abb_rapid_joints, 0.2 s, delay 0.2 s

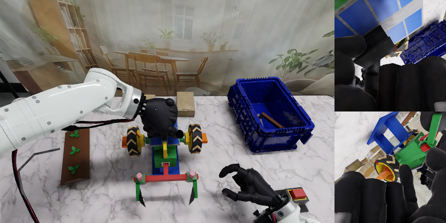R joints -103 -43 62 -83 -21 -43 -30, 346 -181 123, -4 100 -5, -100 -4 -3, 30, tips -18 -136 198, -6 -170 192, -30 -137 94, -13 -136 82, 2 -128 80. L joints 21 -56 -8 -80 69 -46 16, 462 -5 206, -1 2 -100, 21 -98 -2, 13, tips -26 156 181, -17 165 176, -29 139 86, -18 136 76, 1 130 70. Camera 86 -10 715, 68 0 -73, -1 -100 0
T_ROB_R: MoveAbsJ [-102.7,-42.9,61.7,-83.1,-21.2,-42.5,-30.0], vmax, fine, tool0;
T_ROB_R: g_MoveTo 30.5;
T_ROB_R: Set_thumb [-18.0,-136.5,197.9];
T_ROB_R: Set_index [-6.2,-170.0,191.8];
T_ROB_R: Set_middle [-29.6,-137.4,94.5];
T_ROB_R: Set_ring [-13.3,-136.4,82.4];
T_ROB_R: Set_little [1.9,-128.4,80.1];
T_ROB_L: MoveAbsJ [20.7,-55.9,-7.8,-80.1,68.9,-45.5,15.8], vmax, fine, tool0;
T_ROB_L: g_MoveTo 12.7;
T_ROB_L: Set_thumb [-25.9,156.2,181.3];
T_ROB_L: Set_index [-17.2,164.7,175.8];
T_ROB_L: Set_middle [-29.0,138.9,85.6];
T_ROB_L: Set_ring [-17.9,135.9,75.7];
T_ROB_L: Set_little [0.9,130.2,69.6];

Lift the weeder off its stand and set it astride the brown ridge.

T_ROB_R: g_MoveTo 34.2;
T_ROB_R: Set_thumb [-17.4,-137.0,197.6];
T_ROB_R: Set_index [-5.7,-169.2,191.3];
T_ROB_L: MoveAbsJ [16.8,-54.6,-9.4,-83.0,63.4,-48.0,11.8], vmax, fine, tool0;
T_ROB_L: g_MoveTo 0.0;
T_ROB_L: Set_thumb [-26.1,156.2,181.3];
T_ROB_L: Set_index [-17.3,164.9,175.9];
